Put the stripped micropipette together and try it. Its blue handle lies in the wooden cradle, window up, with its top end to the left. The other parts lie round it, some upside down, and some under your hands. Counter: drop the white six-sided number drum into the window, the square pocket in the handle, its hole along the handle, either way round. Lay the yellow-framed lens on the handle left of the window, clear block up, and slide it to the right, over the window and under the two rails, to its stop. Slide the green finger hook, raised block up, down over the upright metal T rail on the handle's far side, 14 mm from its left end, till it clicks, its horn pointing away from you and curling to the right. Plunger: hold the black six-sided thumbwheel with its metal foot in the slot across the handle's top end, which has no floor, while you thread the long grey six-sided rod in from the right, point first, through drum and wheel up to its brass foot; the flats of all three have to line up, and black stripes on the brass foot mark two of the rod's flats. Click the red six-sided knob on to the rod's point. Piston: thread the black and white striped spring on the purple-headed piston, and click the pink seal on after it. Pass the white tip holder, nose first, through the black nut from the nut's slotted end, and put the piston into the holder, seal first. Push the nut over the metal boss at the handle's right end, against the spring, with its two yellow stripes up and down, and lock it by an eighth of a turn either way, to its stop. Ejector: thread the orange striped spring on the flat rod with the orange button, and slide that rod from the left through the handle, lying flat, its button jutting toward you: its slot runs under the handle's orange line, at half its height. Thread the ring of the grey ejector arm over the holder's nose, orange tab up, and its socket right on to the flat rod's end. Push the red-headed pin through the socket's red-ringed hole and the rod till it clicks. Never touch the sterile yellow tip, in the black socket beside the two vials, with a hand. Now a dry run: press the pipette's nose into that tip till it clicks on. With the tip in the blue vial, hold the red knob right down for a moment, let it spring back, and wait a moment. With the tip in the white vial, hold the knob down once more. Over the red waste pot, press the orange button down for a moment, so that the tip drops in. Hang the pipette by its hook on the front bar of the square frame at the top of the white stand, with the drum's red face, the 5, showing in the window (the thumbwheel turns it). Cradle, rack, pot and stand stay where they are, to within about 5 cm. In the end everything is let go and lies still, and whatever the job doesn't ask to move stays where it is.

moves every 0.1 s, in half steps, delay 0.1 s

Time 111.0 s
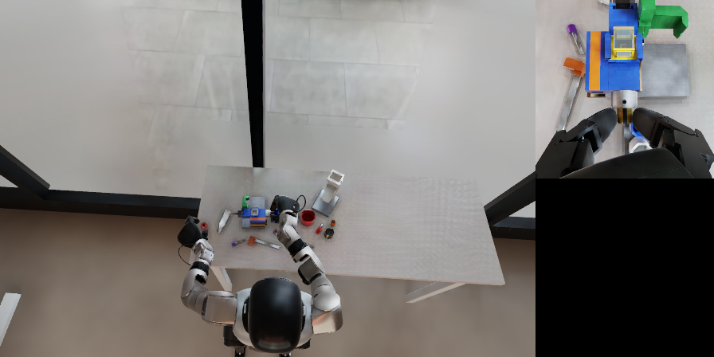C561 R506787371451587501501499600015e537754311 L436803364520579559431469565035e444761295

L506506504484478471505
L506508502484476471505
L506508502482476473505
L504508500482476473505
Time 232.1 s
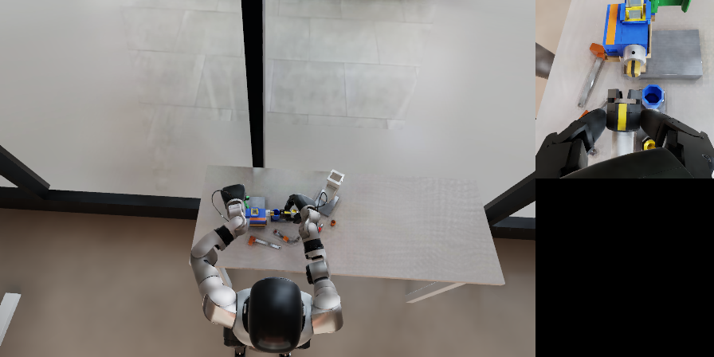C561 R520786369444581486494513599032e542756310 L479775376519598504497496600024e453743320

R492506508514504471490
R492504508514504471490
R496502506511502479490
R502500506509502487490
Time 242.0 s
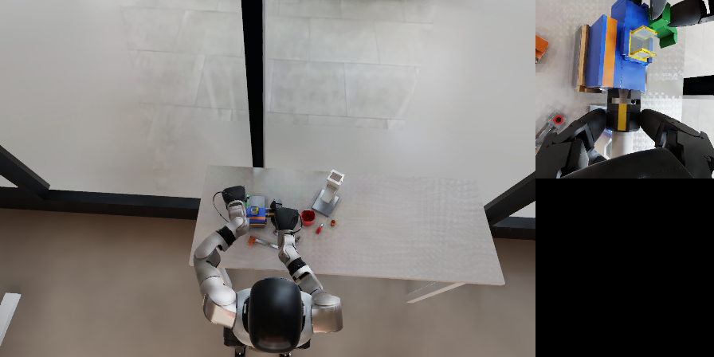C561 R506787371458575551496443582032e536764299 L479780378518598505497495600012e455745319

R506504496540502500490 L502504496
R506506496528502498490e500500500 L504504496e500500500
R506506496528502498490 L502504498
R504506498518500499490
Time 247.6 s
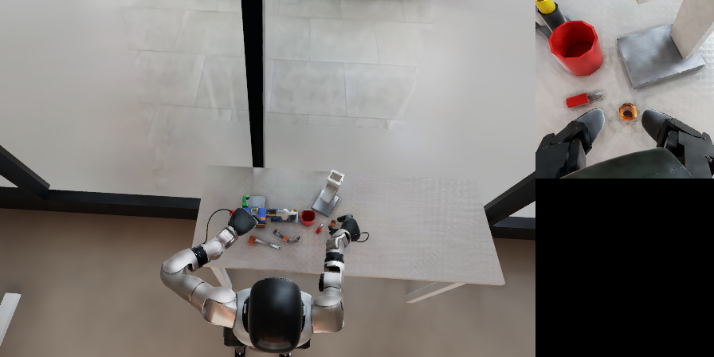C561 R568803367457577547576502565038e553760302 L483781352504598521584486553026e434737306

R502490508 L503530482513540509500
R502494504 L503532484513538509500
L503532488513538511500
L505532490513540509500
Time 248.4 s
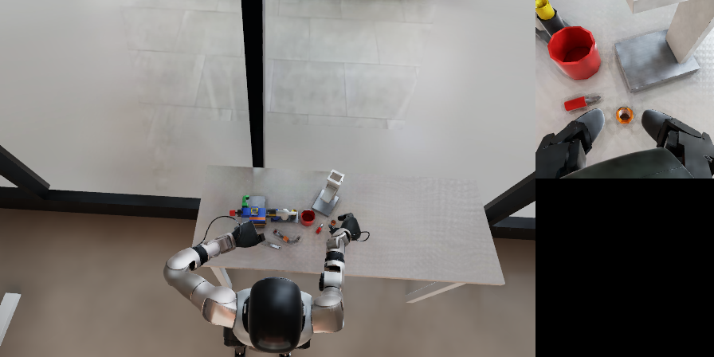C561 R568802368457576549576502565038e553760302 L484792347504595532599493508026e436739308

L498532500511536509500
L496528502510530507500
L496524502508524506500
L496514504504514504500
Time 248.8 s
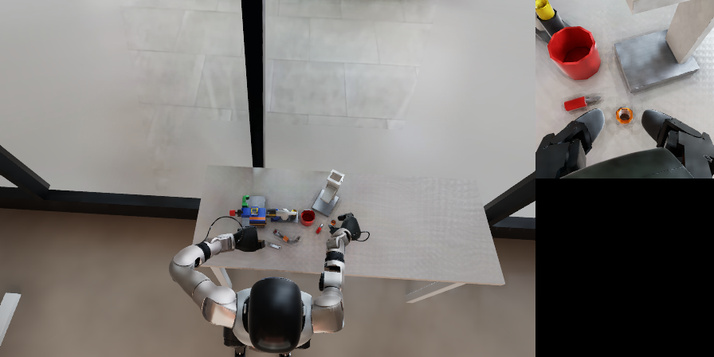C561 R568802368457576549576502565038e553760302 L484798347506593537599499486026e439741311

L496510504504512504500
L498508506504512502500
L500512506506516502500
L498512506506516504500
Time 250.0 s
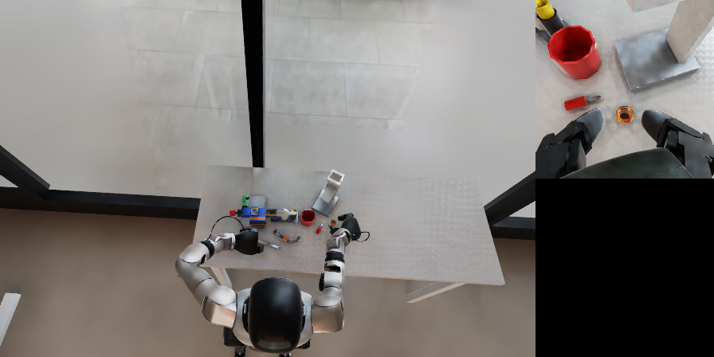C561 R568802368457576549576502565038e553760302 L484803347508591540595505470026e443743313

L500496502
hold
hold
hold
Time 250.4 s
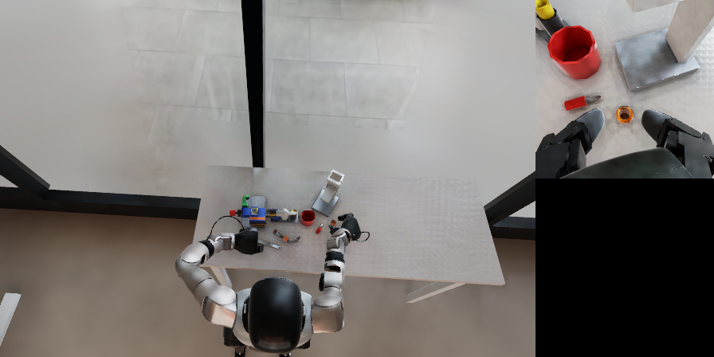C561 R568802368457576549576502565038e553760302 L484803347508591540595504470026e443743313

hold
R498508504 L500508504
R496516506 L500514506
R494518506 L498520508
R492512506 L498518504
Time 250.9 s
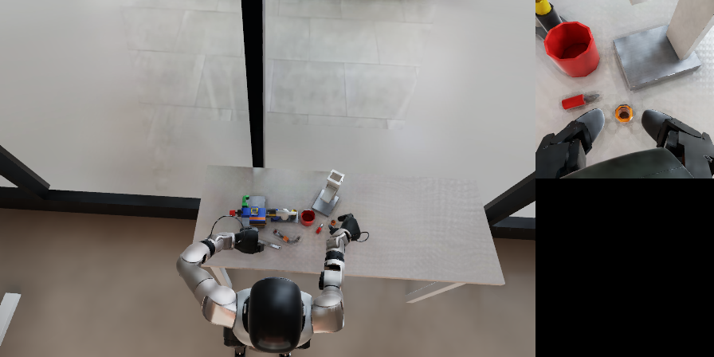C561 R568804368458577548576502564038e553759303 L484804348509591540596504471026e444743314

R492510506 L498518500
R490512509 L496520500
R490512509 L498518500
R490510507 L496516500
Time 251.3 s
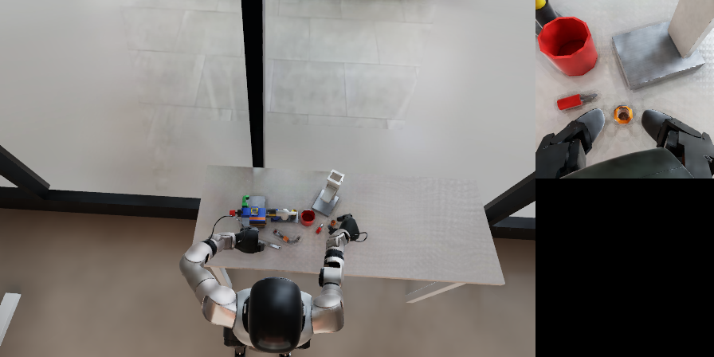C561 R567806369458577548576501565038e553758306 L484806349509591540596504471027e446745314

R492506504 L498514498
R496502504500500500470 L498512496500502500471
R496498504502500500470 L498508496500502500471
R496498506502500500480 L498506496500502502483
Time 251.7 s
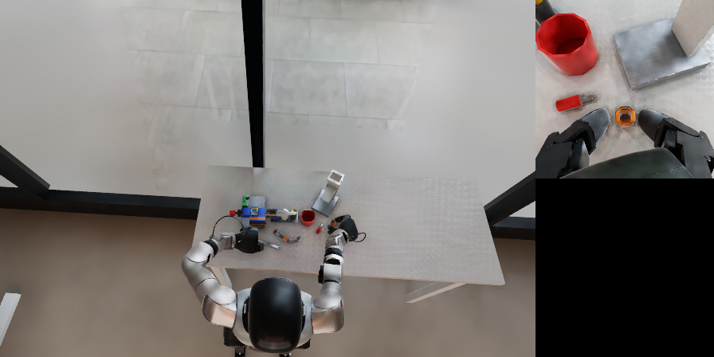C561 R567807369458577548576502565023e552756307 L484807350509591540596504471018e447746314

R496496506502500500493 L500506494498502502489
R496500502500498500493 L500506494498502502489
R498496504502498500493 L500506496498502502489
L500506496
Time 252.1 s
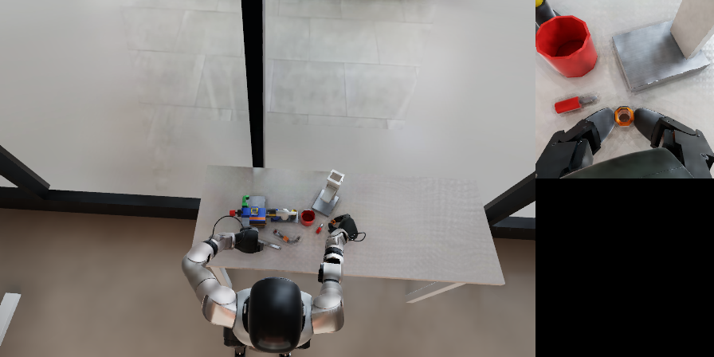C561 R567807370458577549576501565018e552756308 L484807350509591541596503471015e447746314

L500504496
L500504496
L500504496
L500504496
L500504496
L500504496
L500502496
L500502496
L500504496
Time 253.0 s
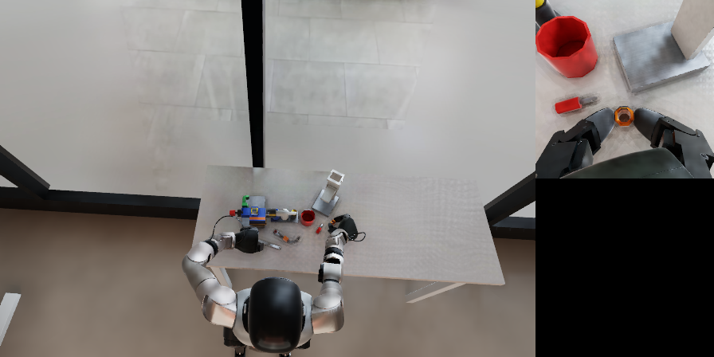C561 R567807370457576548576501565018e552756308 L484807350509591541595504470015e447746314

L498504496
L498504496
L500504496
R492482494503492510490 L499484490499488490490
R483466489505484520490 L501464484499478480490
R473452483507478526490 L512450471498470470490
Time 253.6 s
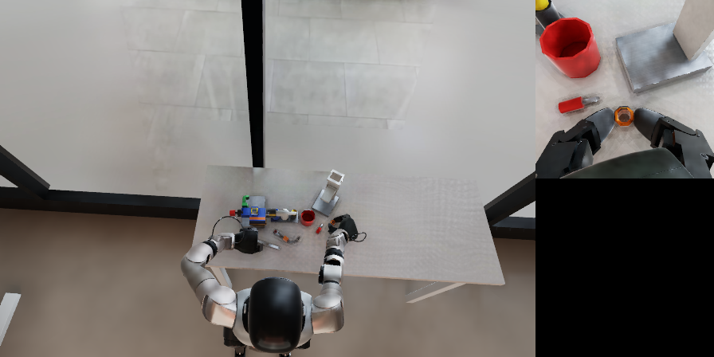C561 R566806369453575548575504567018e553758306 L483807348508591540596503473015e445746313

R463448484510474530490 L523438479504468464490
R457452480510474532490 L525434477506466464490
R457456478510474532490 L525436473508466464490
R457460474508474532490 L522438471508466465490
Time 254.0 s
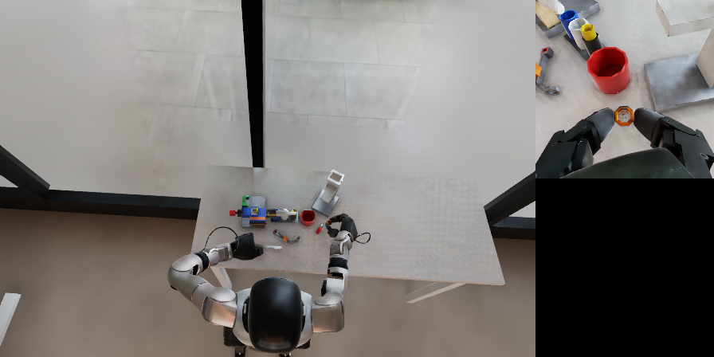C561 R560798365434562542562513577018e555763297 L484801340515591540599487492015e437745305

R456462472508474532490 L523438473510466465490
R456462472508476532490 L519438473508466465490
R458464472508476534490 L516440471508466465490
R460464470508476534490 L513440473508466467490
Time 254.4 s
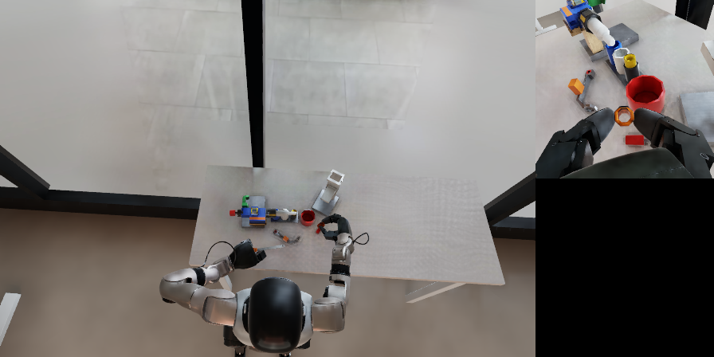C561 R552791361418547532545520587018e557765292 L488794332523587544594469512015e432745297

R460464470508476534490 L511442473508468469490
R460464470510476534490 L507456486509480479490
R460464470510476534490 L504470500509490489490
R460466470510476534490 L502482506508498496490
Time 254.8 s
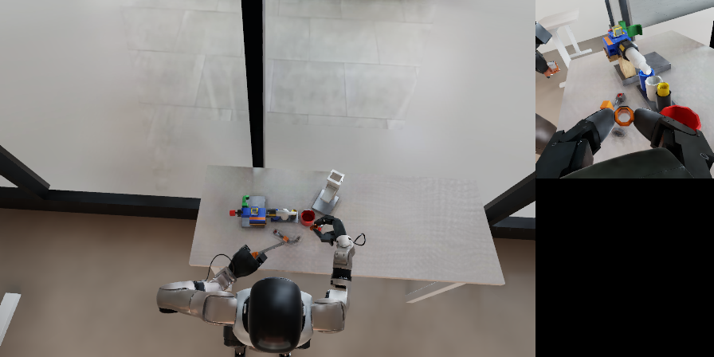C561 R545785356406528520527523594018e557766289 L489788327527583548586457527015e431747290

R458466470508476534490 L502486504506500498490
R456466468508476534490 L502486502506500498490
R458466468508476534490 L502486502506500496490
R458466468508476536490 L500490502
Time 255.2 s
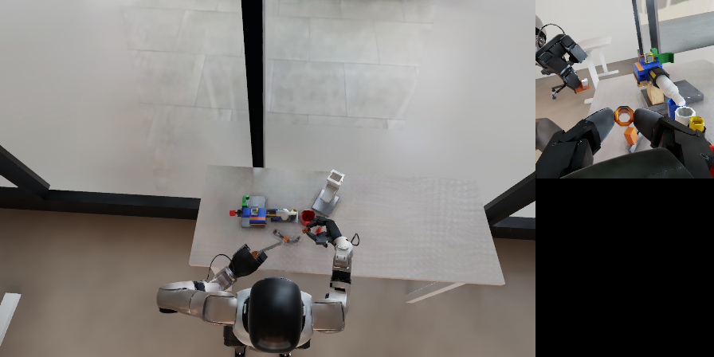C561 R538779351401509505507521597018e556766287 L490787328527582550586456527015e431747290

R458468468508478534490 L500496502
R473480477505486524490
R477484481503488522490
R475486481503486522490
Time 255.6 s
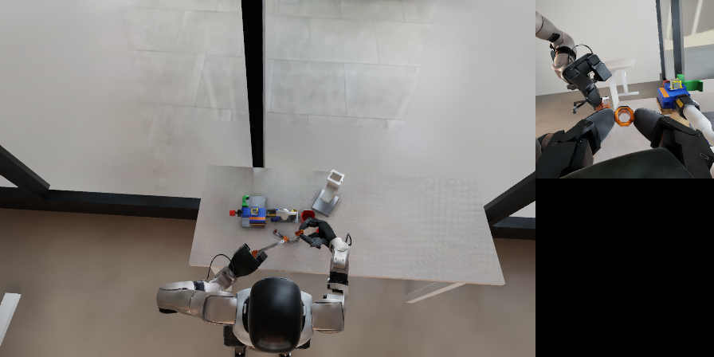C561 R532775347400493493492517598018e555767286 L490786328528581551585454526015e431747290

R473486479503486522490
R481490485503490516490
R483492487501492514490
R485496487501494514490
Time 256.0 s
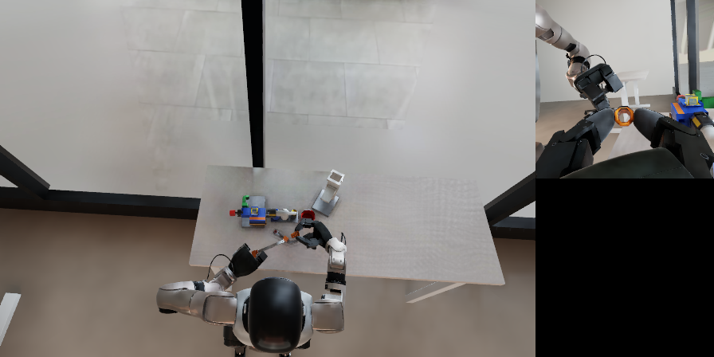C561 R528772345402484485483513598018e553768286 L490786328528581551585454526015e431747290

R483496489501494514490
R485498489501494512490
R485500489501494512490
R485498489501494512490
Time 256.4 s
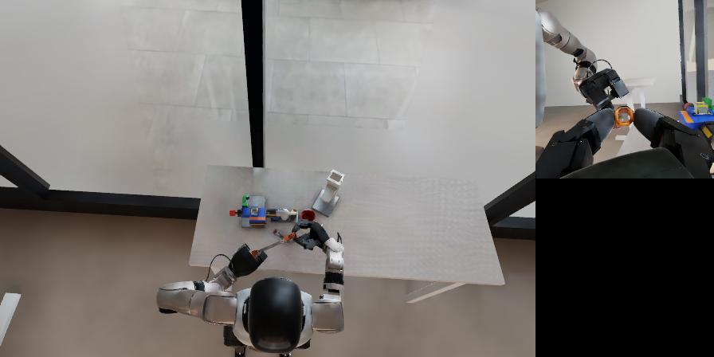C561 R525772343404479481478511597018e552768286 L490786328528581551585454526015e431747290

R489498491501496510490
R496498494500498508490
R498498496498500506490
hold
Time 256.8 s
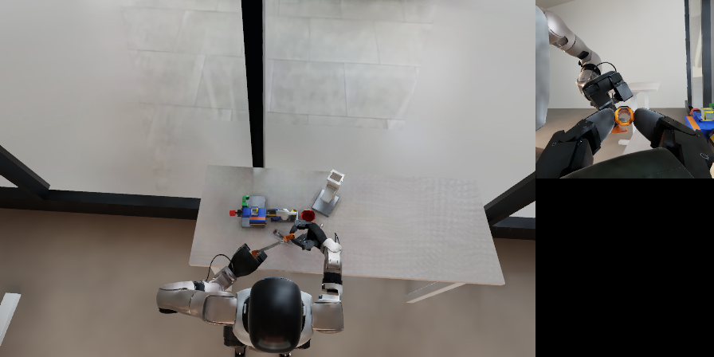C561 R524772343406476478475510596018e551768286 L490786328528581551585454526015e431747290

hold
hold
hold
hold
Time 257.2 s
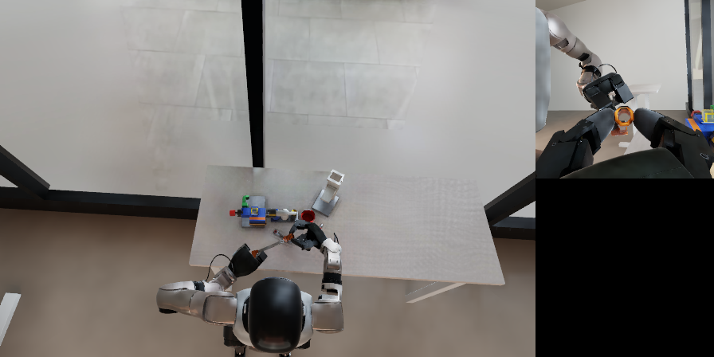C561 R523771342406474478475510596018e551768286 L490786328528581551585454526015e431747290

hold
hold
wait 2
R500504496502500498490
R496506494504502494490
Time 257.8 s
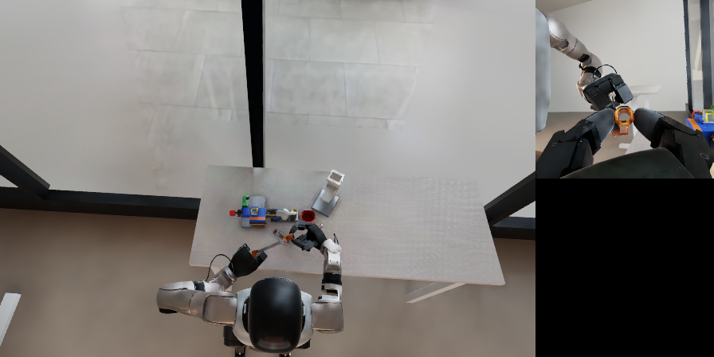C561 R524771342406474478475510596018e551769285 L490786328528581551585454526015e431747290

R494506494504502494490
R490506497
R488508497
R488508497
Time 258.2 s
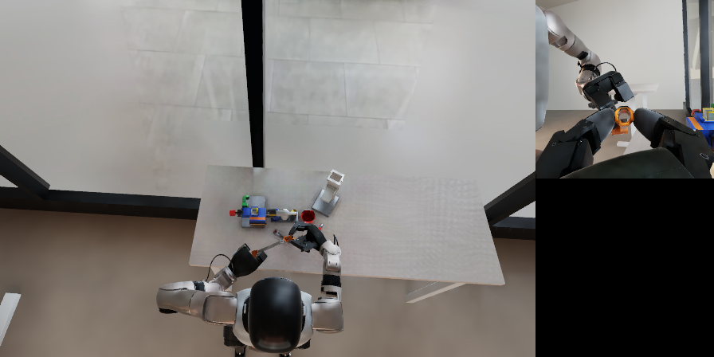C561 R523772341405475479476509597018e550769284 L490786328528581551585454526015e431747290

R488506497
R490506497
R490506497
R490508497
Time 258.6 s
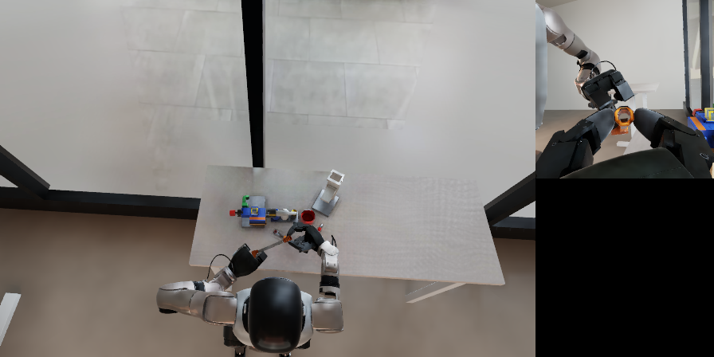C561 R521772341405475479476509597018e549769284 L490786328528581551585454526015e431747290

R488508497
R488508497
R492506496
R494504498
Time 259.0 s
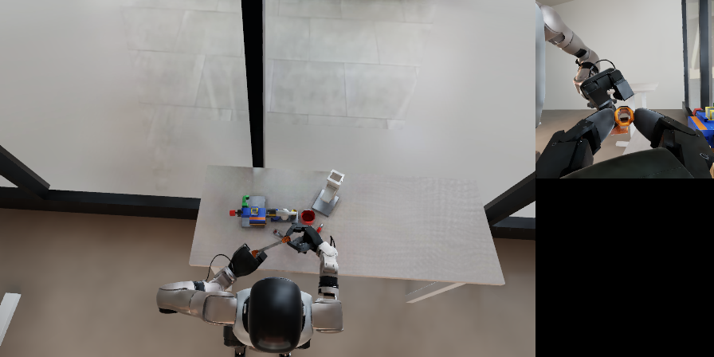C561 R520773341405475480477509597018e549769283 L490786328528581551585454526015e431747290

R496504498
R496504498
R496504498
R496504498
